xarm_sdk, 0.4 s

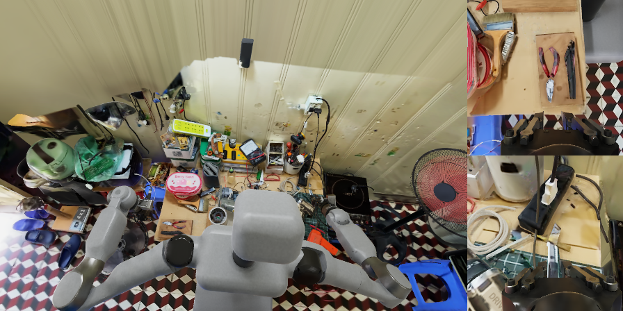R 433 -414 18, 64 16 -75, 23 -97 -1, 19. L 187 448 153, -1 -17 -99, -100 3 0, 26. Camera -97 41 1416, 47 2 -88, 9 -100 2
right.set_servo_cartesian([432.8, -413.7, 17.6, -179.2, -41.4, 12.8])
right.set_gripper_position(182)
left.set_servo_cartesian([186.9, 447.8, 153.2, 179.9, -9.9, -91.4])
left.set_gripper_position(256)

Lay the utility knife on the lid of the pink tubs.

right.set_servo_cartesian([448.7, -442.6, 58.6, -180.4, -41.0, 16.3])
right.set_gripper_position(0)
left.set_servo_cartesian([186.9, 447.9, 153.2, 179.8, -9.8, -91.4])
left.set_gripper_position(263)
